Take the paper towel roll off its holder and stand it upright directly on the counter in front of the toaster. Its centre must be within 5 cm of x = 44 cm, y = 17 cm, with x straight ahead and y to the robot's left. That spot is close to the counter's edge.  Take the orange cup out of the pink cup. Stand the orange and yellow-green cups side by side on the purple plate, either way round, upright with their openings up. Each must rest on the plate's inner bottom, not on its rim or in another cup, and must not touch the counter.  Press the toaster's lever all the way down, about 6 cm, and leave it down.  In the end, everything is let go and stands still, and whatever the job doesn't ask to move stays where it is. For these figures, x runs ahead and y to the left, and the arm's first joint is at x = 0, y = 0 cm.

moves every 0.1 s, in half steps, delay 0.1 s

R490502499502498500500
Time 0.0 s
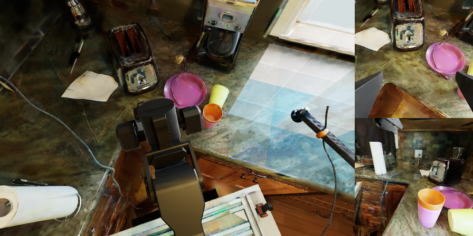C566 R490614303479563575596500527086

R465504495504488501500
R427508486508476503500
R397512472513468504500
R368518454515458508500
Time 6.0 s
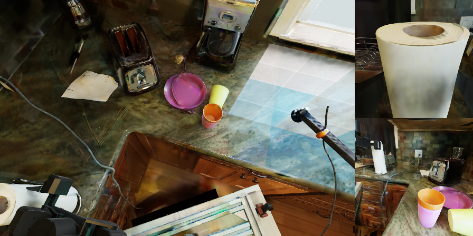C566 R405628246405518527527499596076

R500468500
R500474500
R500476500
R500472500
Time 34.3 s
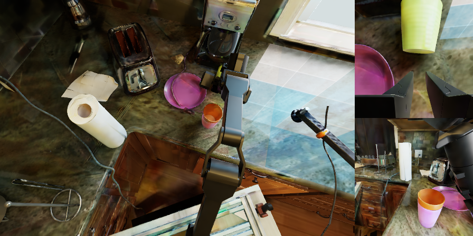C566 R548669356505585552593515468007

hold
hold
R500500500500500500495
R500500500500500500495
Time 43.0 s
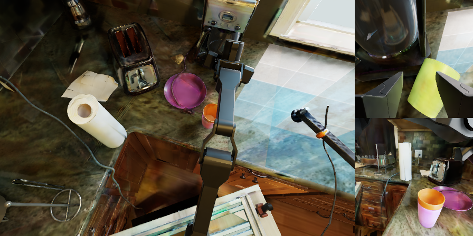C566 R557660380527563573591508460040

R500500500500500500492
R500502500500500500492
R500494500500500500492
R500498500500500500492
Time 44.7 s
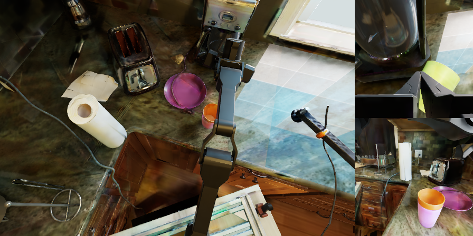C566 R557660380527563573591508459004

R506514487505524507540
R505510489503520508540
R505508489503518508539
R506510489505518505526
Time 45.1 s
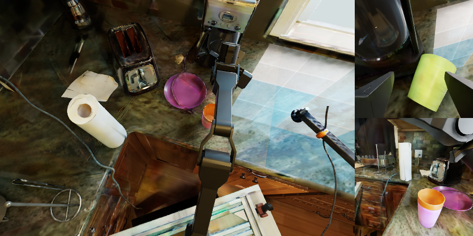C566 R558662378534562570584513447070

R505510489505518505505
R501506494503510504500
R501504494503510504500
R503504493503510504500
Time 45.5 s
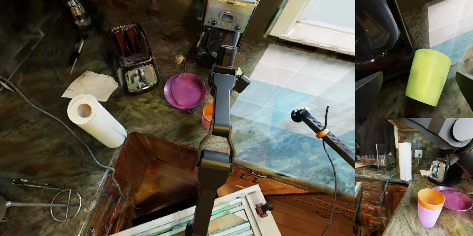C566 R558664376539562568578517439086

R503506493503512504500
R501504494503510504500
R503504493503510504500
R503504493503510504500
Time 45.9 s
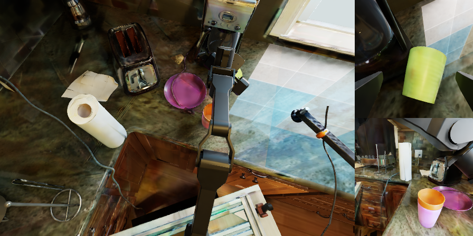C566 R559665375543562566573519434086

R503504495503510504500
R503504495503510504500
R501504496503510504500
R501506494503510504500
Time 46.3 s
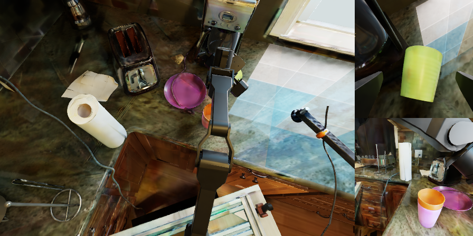C566 R560666373546562564567522429086

R501508494503510504500
R503508492503510504500
R503504493503508504500
hold
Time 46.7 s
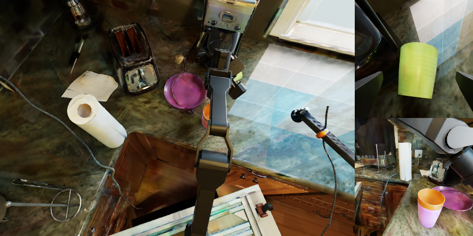C566 R560668372549562561562525425086

hold
hold
hold
R503510506
R506522511
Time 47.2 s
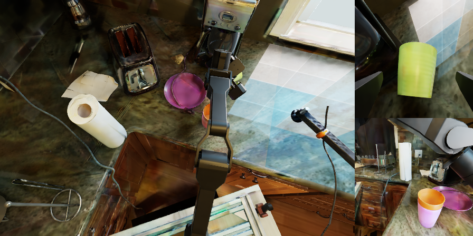C566 R560668372549562561561526425086

R504526516
R504524514
R504520514500500498500
R504520512
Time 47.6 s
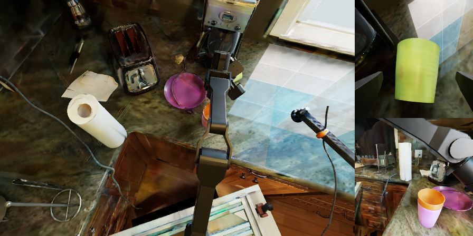C566 R561673374549562561561526425086

R502520512
R503518510
R503514510
R503512508
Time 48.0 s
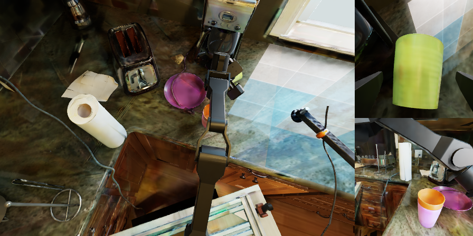C566 R561676376550562561561525425086

R501512508
R501512506
R501510506
R503510504
